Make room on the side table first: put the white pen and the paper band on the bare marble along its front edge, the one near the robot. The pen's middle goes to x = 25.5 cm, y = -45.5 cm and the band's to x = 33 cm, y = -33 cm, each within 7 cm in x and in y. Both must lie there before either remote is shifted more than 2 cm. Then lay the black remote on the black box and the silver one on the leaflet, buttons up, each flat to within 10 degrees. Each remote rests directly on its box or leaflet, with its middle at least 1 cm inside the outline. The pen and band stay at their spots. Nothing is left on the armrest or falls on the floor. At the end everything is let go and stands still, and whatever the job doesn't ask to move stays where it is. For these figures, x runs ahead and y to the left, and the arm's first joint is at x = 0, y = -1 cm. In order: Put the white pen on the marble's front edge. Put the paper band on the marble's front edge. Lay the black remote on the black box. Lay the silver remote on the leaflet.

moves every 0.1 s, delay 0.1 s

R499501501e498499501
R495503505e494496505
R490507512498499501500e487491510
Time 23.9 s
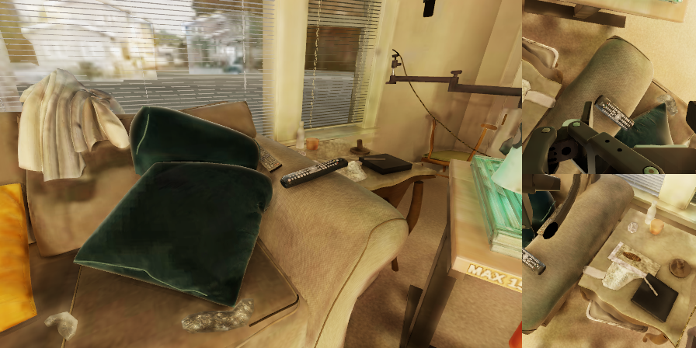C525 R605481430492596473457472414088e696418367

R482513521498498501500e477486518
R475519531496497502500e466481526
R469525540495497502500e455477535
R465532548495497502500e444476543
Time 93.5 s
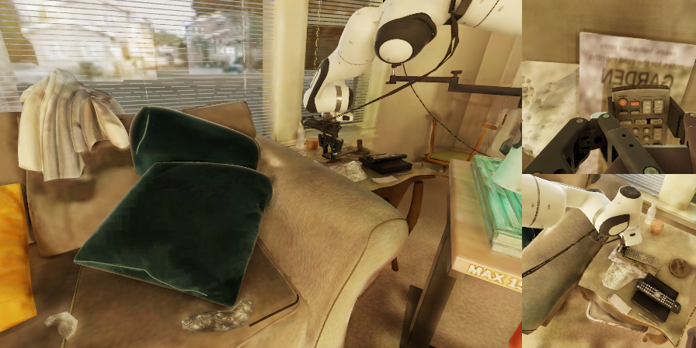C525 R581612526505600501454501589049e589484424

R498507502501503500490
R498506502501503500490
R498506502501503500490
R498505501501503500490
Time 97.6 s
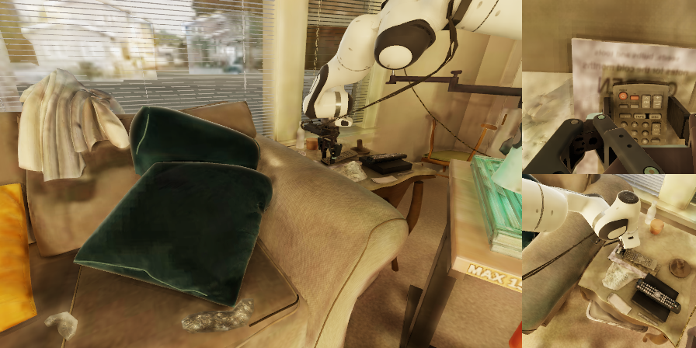C525 R580616526505600503457500590064e589487425

R500501500499500500512
hold
hold
hold
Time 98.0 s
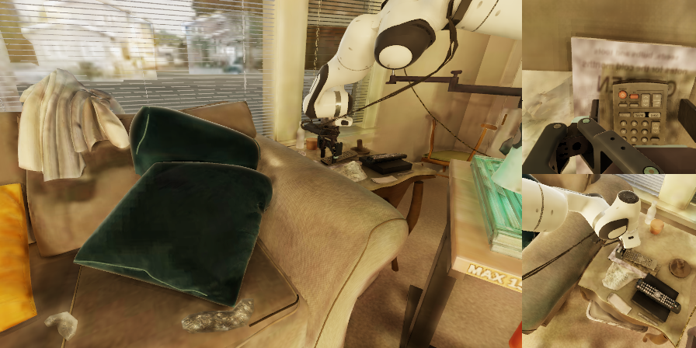C525 R580616526505600502457500590076e589487425

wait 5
R499492500
R498482500
R498463501
R499447500
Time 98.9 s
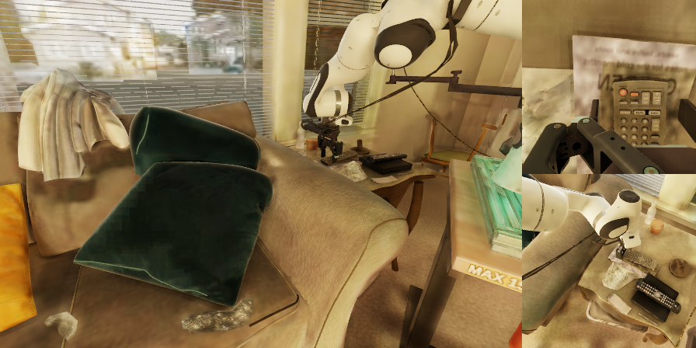C525 R580613527506600502456501590076e589485425

R502436497
R503431494
R504431491
R505433490
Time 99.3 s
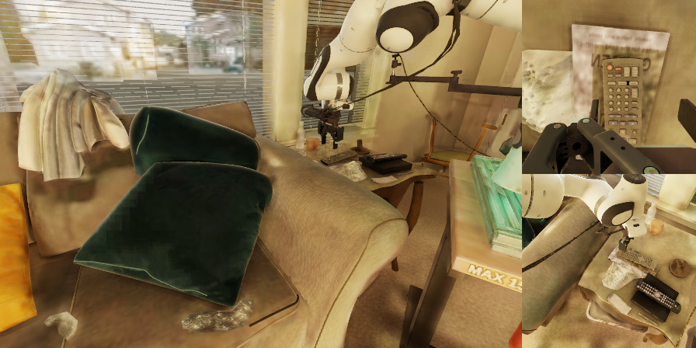C525 R581595530506600502456500590076e589475422

R505435490
R505436490
R503455490
R501473490
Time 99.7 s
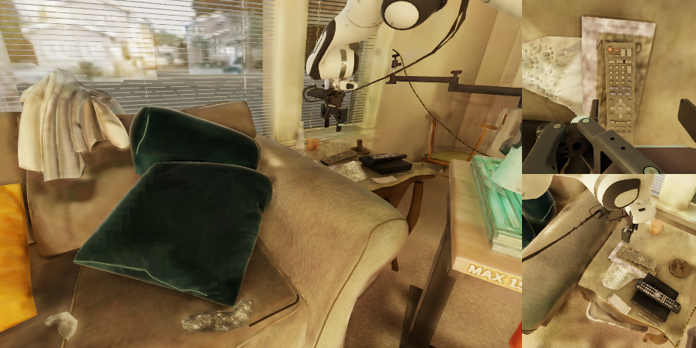C525 R582576530506600502456501590076e590465419

R500489490
R500497492
R499499494
R498498498
